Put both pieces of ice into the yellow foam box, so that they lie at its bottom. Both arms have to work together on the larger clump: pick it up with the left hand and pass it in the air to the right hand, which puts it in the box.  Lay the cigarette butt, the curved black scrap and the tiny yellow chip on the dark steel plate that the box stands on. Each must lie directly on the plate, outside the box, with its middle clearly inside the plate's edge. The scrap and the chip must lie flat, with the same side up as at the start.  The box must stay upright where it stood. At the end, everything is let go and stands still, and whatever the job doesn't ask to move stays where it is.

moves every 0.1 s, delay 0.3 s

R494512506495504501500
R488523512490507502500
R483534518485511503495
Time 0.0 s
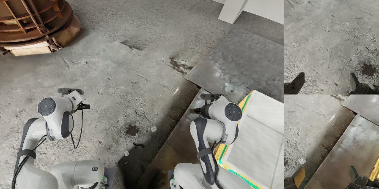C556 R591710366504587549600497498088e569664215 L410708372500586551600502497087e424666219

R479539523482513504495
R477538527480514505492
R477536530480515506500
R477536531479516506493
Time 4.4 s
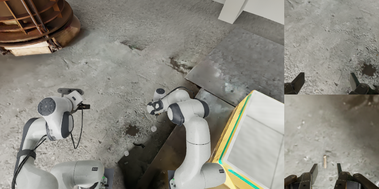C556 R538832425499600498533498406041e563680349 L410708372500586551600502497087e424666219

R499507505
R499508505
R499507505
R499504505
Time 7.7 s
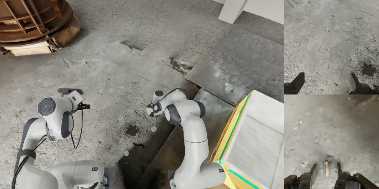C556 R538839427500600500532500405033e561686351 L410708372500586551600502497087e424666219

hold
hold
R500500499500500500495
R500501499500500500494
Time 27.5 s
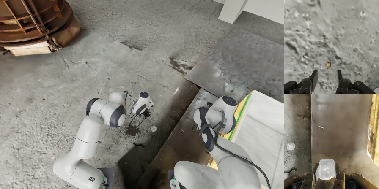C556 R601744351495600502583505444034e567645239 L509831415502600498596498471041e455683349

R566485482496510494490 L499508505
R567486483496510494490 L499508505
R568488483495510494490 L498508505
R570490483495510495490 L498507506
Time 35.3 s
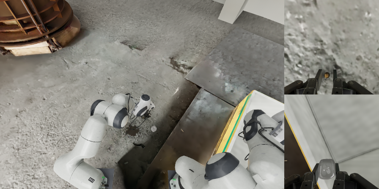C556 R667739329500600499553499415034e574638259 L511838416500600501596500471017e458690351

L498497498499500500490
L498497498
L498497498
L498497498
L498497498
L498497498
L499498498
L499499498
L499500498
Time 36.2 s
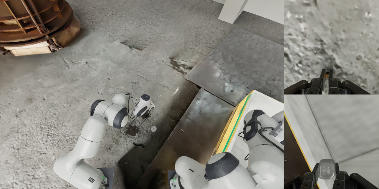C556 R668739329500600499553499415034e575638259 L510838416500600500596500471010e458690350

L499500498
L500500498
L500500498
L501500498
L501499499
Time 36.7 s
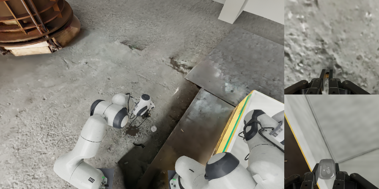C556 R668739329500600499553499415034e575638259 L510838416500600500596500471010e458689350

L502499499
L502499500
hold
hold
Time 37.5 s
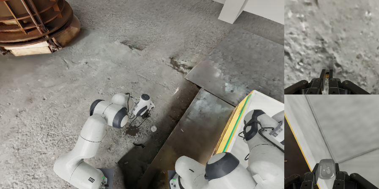C556 R668739329500600499553499415034e575638260 L510838416500600500596500471010e458689350

R540500488 L501459499
R547500487 L506453493
R550501488 L512452488
R550503490 L523463480
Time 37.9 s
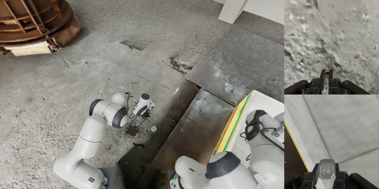C556 R671739327500600500552499415034e576637261 L511834417501600500596499471010e457687350

R549505492501497502490 L531475474
R547506495502498502490 L536484472
R545513496503498502490 L540493471500497502490
R543519497503498502490 L541497472501497502490
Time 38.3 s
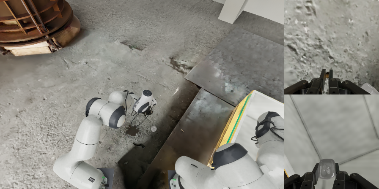C556 R685739320502600497552497415034e582637267 L515821414502600500595499470010e456678346

R541524496503498502490 L541499474501497502490
R537531496502498502490 L541499476501497502490
R533537496502498501490 L540499479501497502490
R530541496503499501490 L541498481501497502490
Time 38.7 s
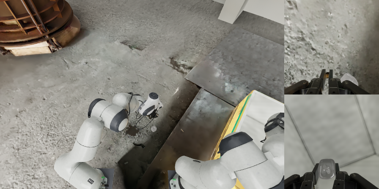C556 R698742317501600497552497415034e590637277 L526818404502600500595498469010e461676341

R525546496503499501490 L543498483501497502490
R521548495503499502490 L545499484502497502490
R518549496503499501490 L546500484502496502490
R514550497503499501490 L547503484502496502490
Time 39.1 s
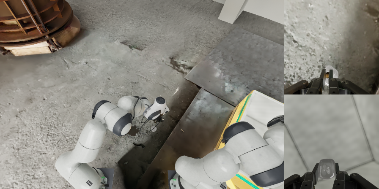C556 R707752315501600497553497415034e598640288 L537817395501600500595499469010e466676338

R510550499504500501490 L548505484501497502490
R508551500504500501490 L548507486501497502490
R505551499504500501490 L549509486502497502490
R504552499504500501490 L550509486502497501490
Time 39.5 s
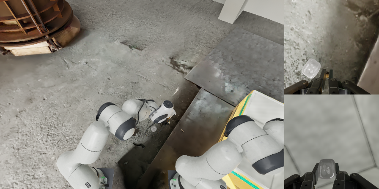C556 R712766313500600496553496416034e606644297 L549815386501600500595500469010e471676333

R502552499504500501490 L550509485502497501490
R501552498504500501490 L550509485502497502490
R501552498504500501490 L550508485502497502490
R501552497504500500490 L550510486502497502490
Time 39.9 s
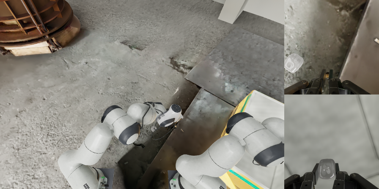C556 R713781313500600496554496416034e613650304 L561814378500600501595500469010e477679330

R502552497505500500490 L550513486502497501490
R502552497505500500490 L544523490502496501490
R502550497504501501490 L537531493502496501490
R503537497504501501490 L526530499502496501490
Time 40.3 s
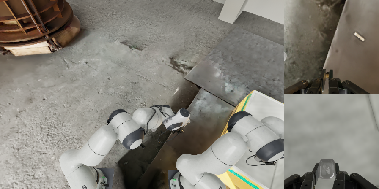C556 R713795314500600495554496416034e619656309 L573814370499600501595501469010e483684326

R504533498504501500490 L518530505502497501490
R504528498504501500490 L512527508502497501490
R503525498505501500490 L510523510503497501490
R502523497504501500490 L510520509503497501490
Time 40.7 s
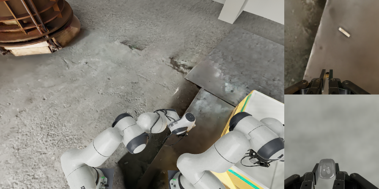C556 R712809313499600495554497416034e625663312 L581819365500600500595501469010e487691324

R502521497504501500490 L510518508503497501490
R501518497504501500490 L510517507503498501490
R501516497505501500490 L510516506503498501490
R501512497505501500490 L509514506503498501490
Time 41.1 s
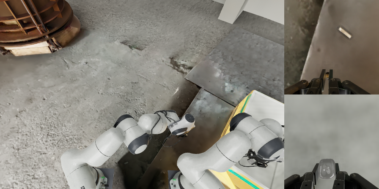C556 R713816314500600495554496416034e629667314 L581824365499600500595501470010e489695325

R501512496505501500490 L509513506503498501490
R501511496504501500490 L508514507503498501490
R500512497504501500490 L508514507503498501490
R500511497504501500490 L508514507503498501490
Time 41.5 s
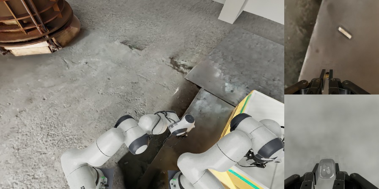C556 R713819314500600496555497416034e630670314 L582826365499600500595501470010e489697325

R500509497504501500490 L508512506503498501490
R500507496504502500490 L508511506503498501490
R500505496504502500490 L508510506504498501490
R500504496504502500490 L508509506504498501490
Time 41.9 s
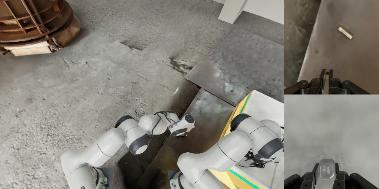C556 R713821314500600496555497416034e631671314 L582827365499600500595501470010e490698325

R500504496504502500490 L508509506504498501490
R500503496504501500490 L509507506503498500490
R500502497 L509503506
R499501498 L508499506
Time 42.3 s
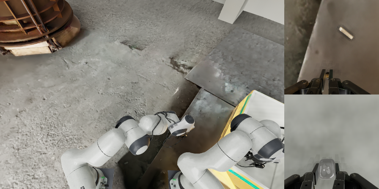C556 R713822314500600497554497416034e632672314 L582829365498600500595502470010e490699325

L504496506
R498499502 L501495504
R498499503 L499496502
R498499501 L498498499
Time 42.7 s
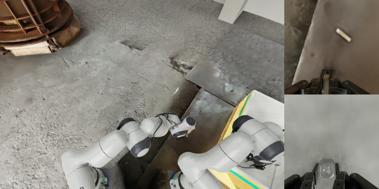C556 R714823312500600500553500415034e633672312 L584831366498600503596502471010e492703323

R498499500 L497499498
R499499499 L497499498
R499499499 L498499498
R499499499 L498499498
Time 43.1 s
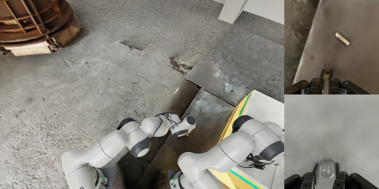C556 R713823313500600500554500416034e633672312 L584830367499600503596502472010e492703323

R499499499 L498499498
R499499499 L498499498
R499499499 L498499498
R499499499 L498499498
R499499499 L498499498
L498498498499500500518
L499498498499500500518
L498483498499500500518
L497470499500500500508
L488461503500503500504
L478457505500506500500
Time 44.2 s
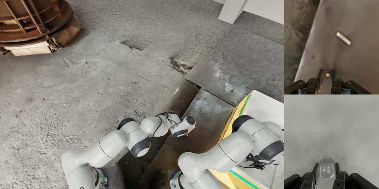C556 R713823313500600500554500416034e633672313 L584830367498600503596502472024e491702324

L465465509499512500516
L455475511499516500511
L452484513499518500511
L451492514500518499511
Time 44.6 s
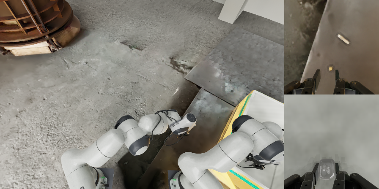C556 R713823313500600499554500416034e633672313 L582820368499600503595502470032e489694324

L452495514500518499511
L454497515501519499511
L455496516502519499512
L456496517502519499511
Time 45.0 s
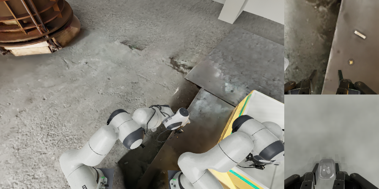C556 R713823313500600500554500416034e633672313 L568815373498600500590501456049e481683328

L457495517502519498511
L457496517502520498513
L457497518502521498512
L458498518502521498512
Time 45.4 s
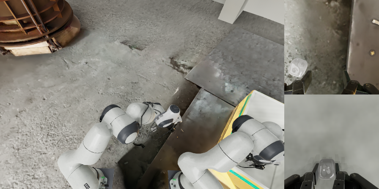C556 R713823313500600500554500416034e633672313 L554815378499600499582500443065e474676331

L464509516502519499505
L470519515502516499505
L483529511502511499500
L494534509503508498500
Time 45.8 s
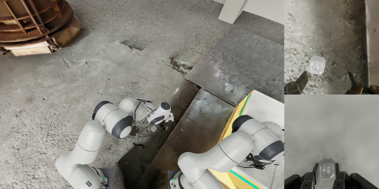C556 R713823313500600500554500416034e633672313 L539816383499600498571499429077e466672335

L502535509503506498500
L506534510503505498500
L507530511503504499500
L508525514503504499500
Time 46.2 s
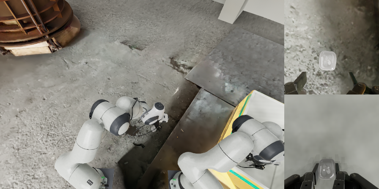C556 R713823313500600500554500416034e633672313 L531822384499600497565498424082e463673337

L509520516504504499500
L511518517504504499500
L511515517504504499500
L511515517504504500500
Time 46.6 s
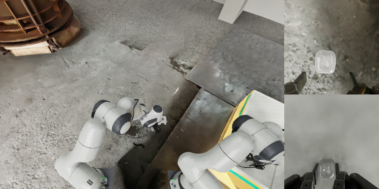C556 R713823313500600500554500416034e633672313 L530829383500600496565497424082e464677340

L511516517505504500500
L511518517505504500500
L511516516505504500500
L511514516504504500500
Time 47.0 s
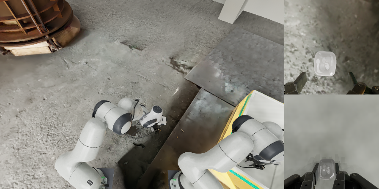C556 R713823313500600500554500416034e633672313 L530831383500600496565497424082e465678340

L511511516504504499500
L511509517504504499500
L511508516504504499500
L510508516504504500500
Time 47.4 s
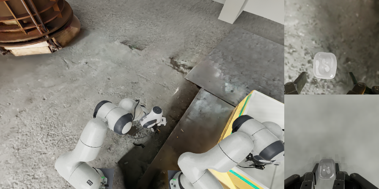C556 R713823313500600500554500416034e633672313 L530833383500600496564497423082e466680341

L509508514504503500500
L508506510503502500500
L506503506
L503500503
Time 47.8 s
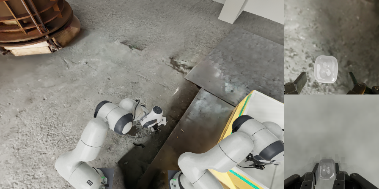C556 R713823313500600500554500416034e633672313 L531834385500600498563498422082e466681341

L500498501
L498497500
L497497499
L497497499
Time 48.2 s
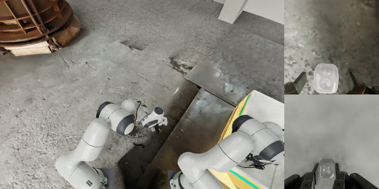C556 R713823313500600500554500416034e633672313 L534836387500600500561500421082e468684341

L498497498
L498497498
L498497498
L498497498
L498497498
L498497498499499500460
L498498498499499500460
L498498497499499500460
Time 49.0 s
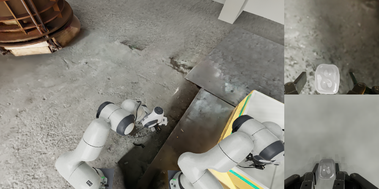C556 R713823313500600500554500416034e633672313 L533836387500600500561500421082e468684341

L497499497499499500460
L497499497499499500460
L498500497499500500460
L499499498499500500460
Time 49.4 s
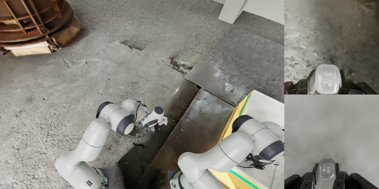C556 R713823313500600500554500416034e633672313 L534835388500600500561500421047e468684341

L501499499500500500460
L502499499
L502499499
hold
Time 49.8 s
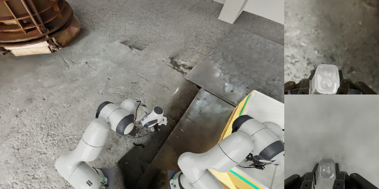C556 R713823313500600500554500416034e633672313 L532835387500600500562500421044e468683341

hold
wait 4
R500499500500500500527
R500499500500500500527
R500477500500500500527 L501479501
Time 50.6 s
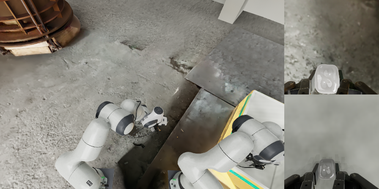C556 R713823313500600500554500416034e633672313 L533835387500600500562500421044e468683341

R500456500500500500519 L502457501
R499436500499500501507 L509438502500499496490
R495422498 L515426503499497491490
R492418498 L522425504499495485490
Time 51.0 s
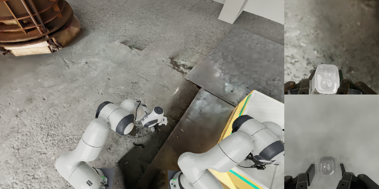C556 R714821313500600500554500416057e632670312 L533834387500600500562500421044e467681341

R489419498 L525430505498495482490
R488422497 L530437507498495479490
R489425496 L536442510499494477490
R490426495 L540445512499494476490
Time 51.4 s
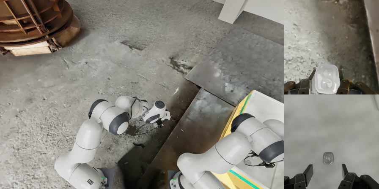C556 R716800314500600501553501415060e624660308 L540813389509600501565495424044e461671337

R492427495 L543445513500494475490
R491427498 L544443514500494475490
R490426500 L544441516500493475490
R483429508 L543440517501493475490
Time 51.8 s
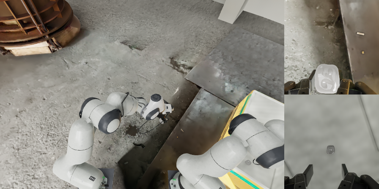C556 R715778314499600501553501415060e613649301 L550794390529596500567479429044e453663336

R476432514498500501500 L542439519501492475490
R469446519499501506500 L538445518501493477490
R466458520499502511500 L534451518500494479490
R467468519498502513500 L532457519500494480490
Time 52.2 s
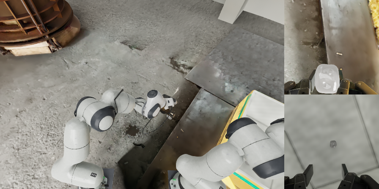C556 R711757315499600502553502415060e604642292 L564776392551586501565463434044e447661337

R469478520498503514500 L532460521500494480490
R468484526499503514500 L533460523500493480490
R467487530500504513500 L533459524500493480490
R466491532500504513505 L532460525500494481490
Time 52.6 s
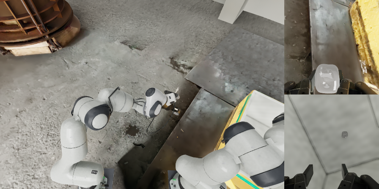C556 R699743322487599504551510415060e598639287 L573761393565576504561451437044e443661338

R466493533500504512505 L531461527499494481490
R465495533501503512505 L529462528499494482490
R465496533501503512500 L525467529499494483490
R464497532501504512500 L521471528499494485490
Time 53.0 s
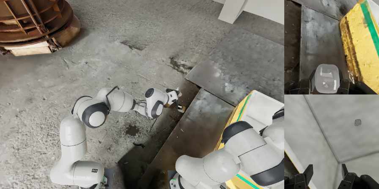C556 R688740329473596506547518414062e597639288 L581751393575566507556443440045e441663340

R465498532501504512500 L519474528499495486490
R464499532500504513500 L514479527499495489490
R463500532500504513500 L510483526500496491490
R463502532500504514500 L507486526500496492490
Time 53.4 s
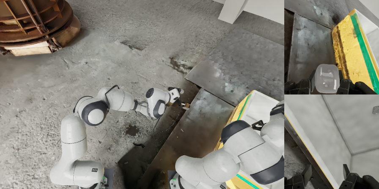C556 R676739339461592509542526413065e597639289 L587743394581557509551436442045e440666343

R463503532500504514505 L505489525500496493490
R463503531500504514505 L504490524500496493490
R463503531500504513505 L503491523500497494490
R462502531500504514500 L503492523500497494490
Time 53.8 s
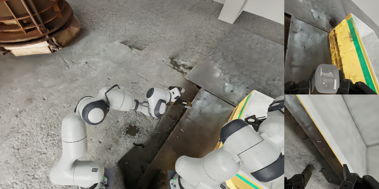C556 R664737348450585513535534413065e597640291 L590740395583554510549434443045e440667344

R461501531501504515500 L503492523500497494490
R462501531501505515500 L503494520500497495490
R462502531500505516500 L502497514499498496490
R462502531500505516500 L502500507
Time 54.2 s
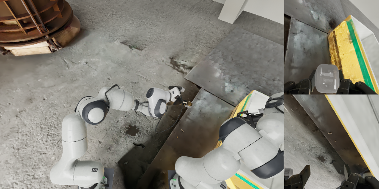C556 R652737357438577516527540413070e597640293 L590739396584553511549434443045e440668345

R462502531500504516500
R462502531500504515500 L501499498
R462501531500504515500 L500498497
R462500531500504515500 L499498497
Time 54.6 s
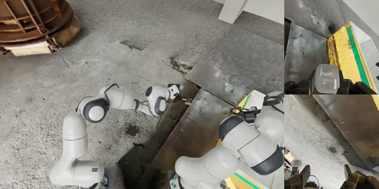C556 R640736366427565521517547413070e598641296 L591738401586549512547431445045e440671348

R462500531500504516506 L498499498
R462500531500504516506 L497500499
R462501531500504516506 L497501499
R462502531500505517500 L497501499
